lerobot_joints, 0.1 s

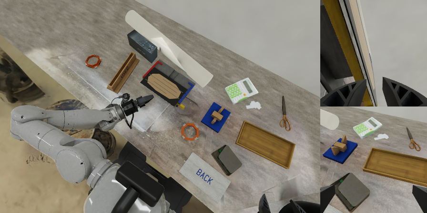R joints 6 49 21 -125 68 48 55, 260 -410 287, 75 32 -59, 40 -92 1, 89. L joints 145 -9 -94 -123 -141 -18 -37, 390 218 104, 89 -46 2, -10 -15 98, 28. Camera 119 -26 954, 28 20 -94, 57 -82 0
{"right_j1.pos": 5.9, "right_j2.pos": 48.7, "right_j3.pos": 20.6, "right_j4.pos": -124.8, "right_j5.pos": 67.6, "right_j6.pos": 48.3, "right_j7.pos": 55.2, "right_grip.pos": 99, "left_j1.pos": 145.3, "left_j2.pos": -9.1, "left_j3.pos": -94.0, "left_j4.pos": -123.4, "left_j5.pos": -141.0, "left_j6.pos": -17.7, "left_j7.pos": -37.4, "left_grip.pos": 31}

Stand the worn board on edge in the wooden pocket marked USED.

{"right_j1.pos": 5.9, "right_j2.pos": 48.7, "right_j3.pos": 20.6, "right_j4.pos": -124.8, "right_j5.pos": 67.6, "right_j6.pos": 48.3, "right_j7.pos": 55.2, "right_grip.pos": 99, "left_j1.pos": 140.2, "left_j2.pos": -9.8, "left_j3.pos": -88.9, "left_j4.pos": -124.0, "left_j5.pos": -143.1, "left_j6.pos": -18.0, "left_j7.pos": -36.9, "left_grip.pos": 31}
